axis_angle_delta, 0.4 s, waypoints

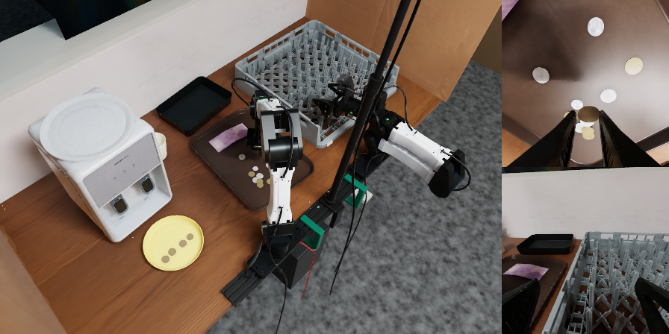R 242 -233 188, 99 11 -8, 11 -99 -2, 93. L 275 35 72, 8 -6 -99, -75 -66 -2, 23. Camera -302 672 1134, 42 -42 -80, -70 -71 1

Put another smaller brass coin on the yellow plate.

right position: 0.0 0.0 0.0; rotation: -0.08 -0.91 0.41 0.1
left position: -2.8 16.7 -0.4; rotation: 0.90 0.40 -0.17 3.5; gripper: 1.9
